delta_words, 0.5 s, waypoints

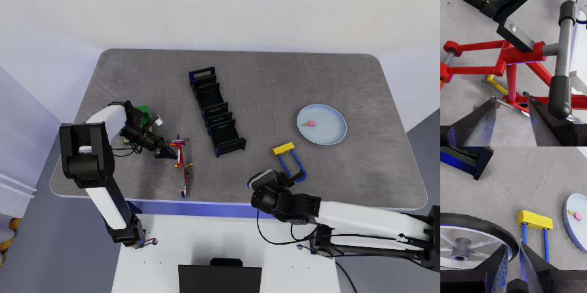R 167 730 280, 2 59 81, 79 -50 35, 8. L -172 768 367, 75 63 -22, 34 -64 -69, 30. Camera 852, -1 89 46, 100 1 0

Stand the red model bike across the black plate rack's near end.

R right 0 tipaway 0 close 8 L right 25 down 23 near 7 tipaway 0 close 9
